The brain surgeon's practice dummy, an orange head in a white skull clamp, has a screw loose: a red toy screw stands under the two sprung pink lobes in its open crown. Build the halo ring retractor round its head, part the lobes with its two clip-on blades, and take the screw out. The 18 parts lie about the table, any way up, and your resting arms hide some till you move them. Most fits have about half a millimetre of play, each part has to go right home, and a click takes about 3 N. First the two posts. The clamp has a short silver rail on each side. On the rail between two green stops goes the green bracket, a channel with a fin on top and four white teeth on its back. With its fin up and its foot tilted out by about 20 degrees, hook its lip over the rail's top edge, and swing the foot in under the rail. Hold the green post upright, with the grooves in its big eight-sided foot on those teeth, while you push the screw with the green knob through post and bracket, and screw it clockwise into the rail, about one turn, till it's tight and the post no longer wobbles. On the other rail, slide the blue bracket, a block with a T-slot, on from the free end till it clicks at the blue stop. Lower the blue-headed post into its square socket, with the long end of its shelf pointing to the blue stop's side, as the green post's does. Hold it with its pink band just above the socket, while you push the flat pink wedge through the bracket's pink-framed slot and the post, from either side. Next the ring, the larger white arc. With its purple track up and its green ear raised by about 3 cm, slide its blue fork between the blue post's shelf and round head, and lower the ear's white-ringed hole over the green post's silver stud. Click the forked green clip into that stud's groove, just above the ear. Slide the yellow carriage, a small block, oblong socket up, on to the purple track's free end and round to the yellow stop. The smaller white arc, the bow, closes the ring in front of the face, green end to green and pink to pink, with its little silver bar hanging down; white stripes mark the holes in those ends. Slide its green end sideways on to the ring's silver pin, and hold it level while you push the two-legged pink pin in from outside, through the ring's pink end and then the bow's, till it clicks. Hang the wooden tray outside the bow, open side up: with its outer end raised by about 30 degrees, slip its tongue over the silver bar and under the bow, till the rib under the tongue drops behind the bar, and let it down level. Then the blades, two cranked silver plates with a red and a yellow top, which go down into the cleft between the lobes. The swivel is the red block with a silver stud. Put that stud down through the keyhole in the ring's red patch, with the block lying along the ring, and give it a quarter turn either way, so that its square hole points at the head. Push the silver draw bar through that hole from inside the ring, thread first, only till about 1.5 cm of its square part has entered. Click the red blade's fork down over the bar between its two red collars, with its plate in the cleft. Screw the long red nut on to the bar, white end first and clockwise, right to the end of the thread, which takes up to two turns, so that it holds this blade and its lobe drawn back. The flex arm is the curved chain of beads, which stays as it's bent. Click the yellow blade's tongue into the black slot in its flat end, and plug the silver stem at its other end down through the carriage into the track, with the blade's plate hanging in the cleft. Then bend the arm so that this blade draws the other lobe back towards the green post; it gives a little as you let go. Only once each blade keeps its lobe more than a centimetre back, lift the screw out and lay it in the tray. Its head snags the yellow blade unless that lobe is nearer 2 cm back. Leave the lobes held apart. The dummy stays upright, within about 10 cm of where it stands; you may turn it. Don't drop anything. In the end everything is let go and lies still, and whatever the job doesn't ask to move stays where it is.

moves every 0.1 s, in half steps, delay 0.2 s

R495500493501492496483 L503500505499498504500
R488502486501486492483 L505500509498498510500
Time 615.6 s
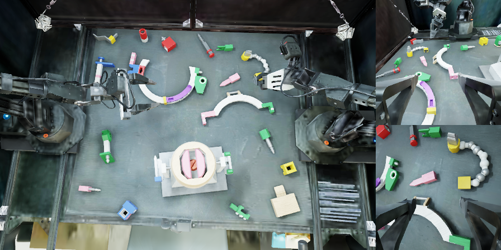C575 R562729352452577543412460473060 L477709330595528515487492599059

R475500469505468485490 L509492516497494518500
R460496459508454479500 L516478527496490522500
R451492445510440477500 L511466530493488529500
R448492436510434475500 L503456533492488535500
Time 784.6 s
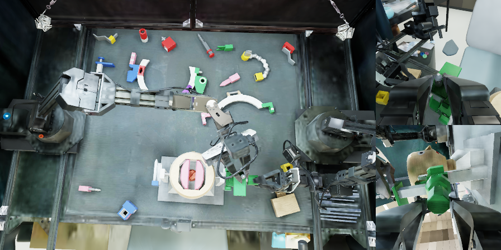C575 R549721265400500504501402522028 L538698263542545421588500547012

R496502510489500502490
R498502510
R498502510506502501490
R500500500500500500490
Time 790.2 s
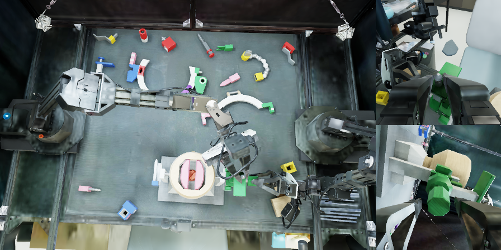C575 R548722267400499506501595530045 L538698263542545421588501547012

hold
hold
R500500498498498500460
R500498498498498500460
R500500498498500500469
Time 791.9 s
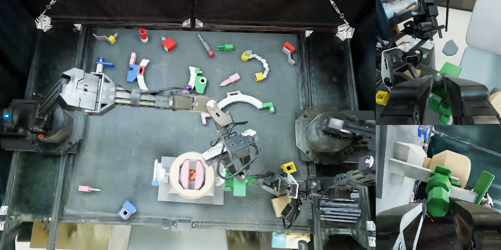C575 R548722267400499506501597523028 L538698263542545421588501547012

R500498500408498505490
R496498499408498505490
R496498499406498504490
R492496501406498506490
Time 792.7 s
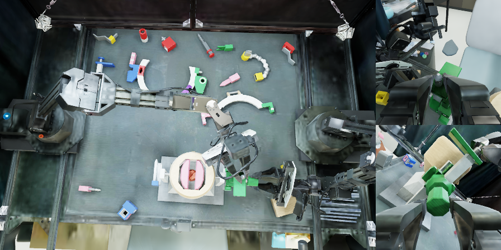C575 R548723266400500505496564423027 L538698263542544421588501547012

R497494504408498507490
R497494506408498505490
R497494508410500505490
R497494508410500505490
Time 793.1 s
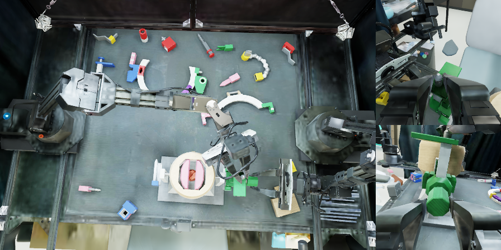C575 R548723265400501504496500400027 L538698263542545421588501547012

R497494508410500507490
R497494508408500507490
R495494507410500505490
R494494509412500505490
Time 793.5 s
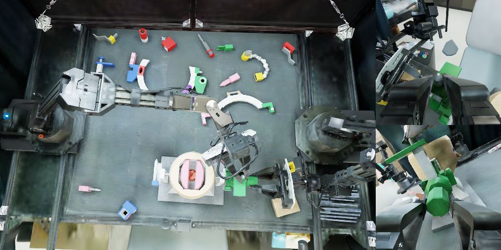C575 R547722264400500504496449414027 L538698263542545421588501547012

R494496509412500505490
R494496509412500505490
R496498510412500505490
R496500510414500506490
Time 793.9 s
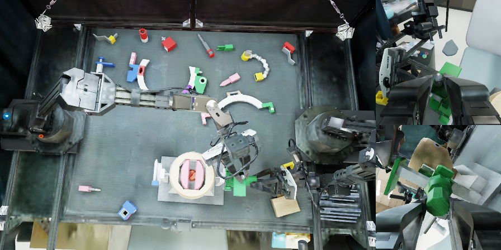C575 R547721264400500504499406467027 L538698263542544421588501547012

R496500510414500506490
R496500510414500506490
R498500510414500506490
R498502510451500504490
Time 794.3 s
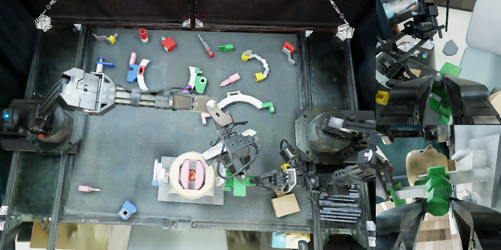C575 R546721265400500504501404527027 L538698263542545421588501547012

R495502507484502501490
R492502509
R490502509
R500500500500500500490
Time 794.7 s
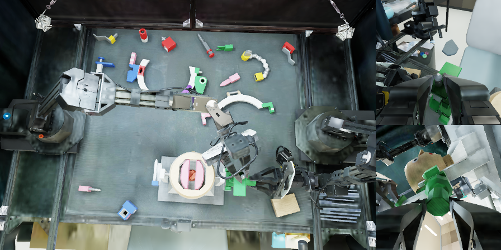C575 R546721265400499504503413549027 L538698263542545421588501547012

hold
hold
hold
hold
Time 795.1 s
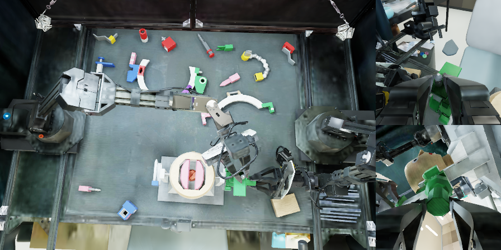C575 R546720265400499504503414550027 L538698263542545421588501547012

hold
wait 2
R500500502502500500519
R500500502502500500519
R500500500500500500516
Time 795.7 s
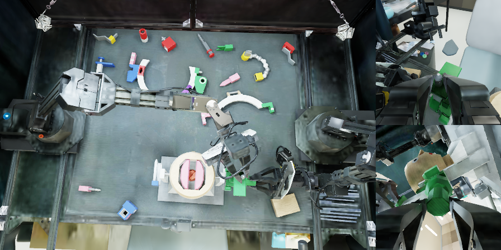C575 R546720265400499504503413550029 L538698263542545421588501547012

hold
hold
hold
hold
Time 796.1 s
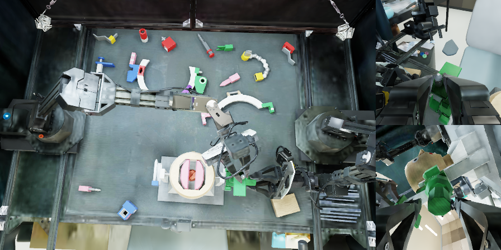C575 R546720265400499504503413550045 L538698263542545421588501547012

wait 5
R500500502545502498500
R500500502590502495500
R500500502614502495500
R502498502616502496500
R502496502616502496500
R501496504618502496500
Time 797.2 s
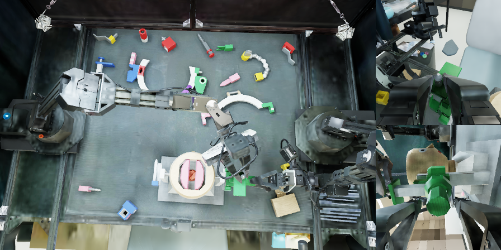C575 R546721264400499503500400495045 L538698263542545421588501547012

R501496504619502494500
R502496502617502494500
R502496502617502494500
R502496498614502495500
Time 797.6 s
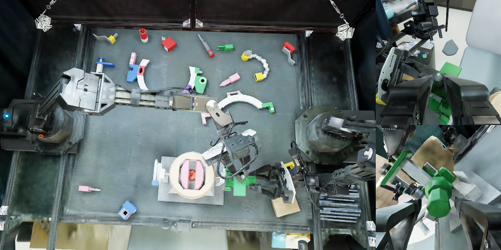C575 R546722265400500504497441420045 L538698263542545421588501547012

R503496496614500495500
R503496496614500495500
R503498496614500495500
R503498494614500495500
